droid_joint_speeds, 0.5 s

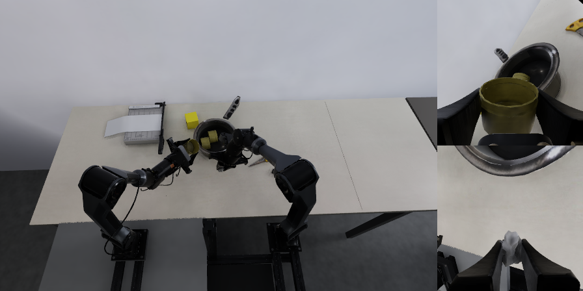R joints 31 99 -66 26 54 14, 264 -67 131, -3 40 -92, 0 -92 -40, 22. L joints -27 98 -28 14 -52 38, 345 58 167, 73 -62 -27, -62 -43 -66, 61. Camera -191 -31 1031, 53 -3 -85, -5 -100 0

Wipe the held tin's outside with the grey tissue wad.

[-0.24, -0.18, 0.13, 0.22, 0.03, -0.03, 1.00, -0.27, 0.19, -0.20, -0.08, 0.00, 0.08, 0.79]
